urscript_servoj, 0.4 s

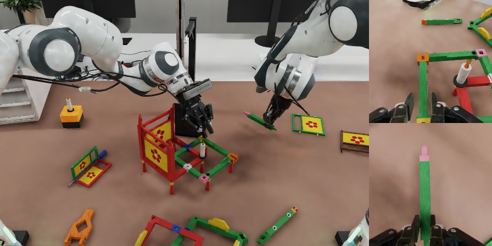R joints 44 24 -23 -132 52 163 -65, 537 -351 58, 20 17 -97, 65 -76 0, 16. L joints -38 49 -10 -78 -42 119 119, 407 -90 113, -50 -50 -71, -68 74 -4, 26. Camera -502 0 817, 81 -1 -59, 0 -100 1
servoj([0.7714, 0.4129, -0.4000, -2.3030, 0.9082, 2.8381, -1.1380]) # right
rq_move(207) # right
servoj([-0.6706, 0.8638, -0.1693, -1.3621, -0.7394, 2.0775, 2.0822]) # left
rq_move(177) # left

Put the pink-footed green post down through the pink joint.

servoj([0.7716, 0.4056, -0.4014, -2.3086, 0.9072, 2.8365, -1.1377]) # right
rq_move(255) # right
servoj([-0.6706, 0.8605, -0.1692, -1.3607, -0.7381, 2.0740, 2.0780]) # left
rq_move(176) # left
